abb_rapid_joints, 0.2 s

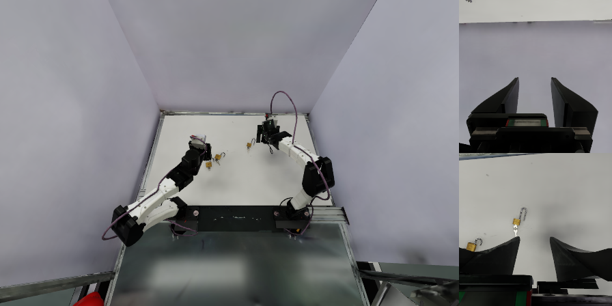R joints 23 94 72 -26 20 20, 407 -180 161, 72 -6 -69, -8 -100 0, 69. L joints -38 49 35 1 -26 -8, 292 165 247, 96 -20 -19, 19 98 -5, 50. Camera -198 40 992, 52 0 -86, 0 -100 1
T_ROB_R: MoveAbsJ [22.9,94.0,71.8,-26.1,19.8,20.0], vmax, fine, tool0;
T_ROB_R: g_MoveTo 68.7;
T_ROB_L: MoveAbsJ [-38.4,48.9,35.1,1.3,-26.3,-8.4], vmax, fine, tool0;
T_ROB_L: g_MoveTo 49.7;

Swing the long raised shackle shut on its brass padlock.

T_ROB_R: MoveAbsJ [22.5,101.4,80.3,-32.6,20.1,24.6], vmax, fine, tool0;
T_ROB_R: g_MoveTo 68.0;
T_ROB_L: MoveAbsJ [-43.3,55.4,33.7,10.9,-31.2,-10.3], vmax, fine, tool0;
T_ROB_L: g_MoveTo 49.6;
